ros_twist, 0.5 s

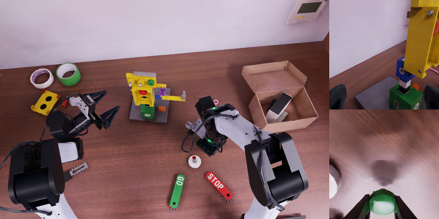R 287 -175 32, -6 -2 -100, 64 -77 -3, 25. L 446 162 172, 58 -81 3, -82 -58 0, 76. Camera -1 1 919, 47 -3 -88, -9 -100 -2

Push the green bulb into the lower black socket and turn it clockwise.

right_twist: {linear: {x: -0.027, y: 0.124, z: 0.048}, angular: {x: 0.08, y: -0.73, z: 0.10}}
right_gripper: {position: 0.000}
left_twist: {linear: {x: 0.000, y: 0.000, z: 0.000}, angular: {x: 0.00, y: 0.00, z: 0.00}}
left_gripper: {position: 0.077}
